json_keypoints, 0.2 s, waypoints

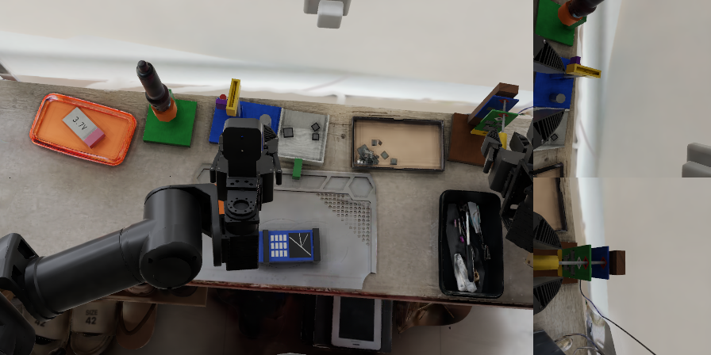R 495 -349 185, 71 -11 -70, -15 -99 1, 29. L 466 86 256, 78 0 -62, 0 -100 0, 39. Camera 155 48 1155, 26 1 -97, 4 -100 0
{"right": {"points": [410.1, -335.0, 268.3, 498.9, -324.6, 184.6, 491.5, -372.6, 184.9]}, "left": {"points": [371.7, 85.9, 330.6, 465.8, 56.0, 256.2, 466.0, 115.1, 256.2]}}

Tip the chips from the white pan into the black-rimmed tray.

{"right": {"points": [380.9, -328.9, 268.5, 469.9, -317.8, 184.8, 462.2, -367.5, 185.2]}, "left": {"points": [371.7, 85.8, 330.4, 465.8, 55.5, 256.0, 466.0, 115.5, 256.1]}}
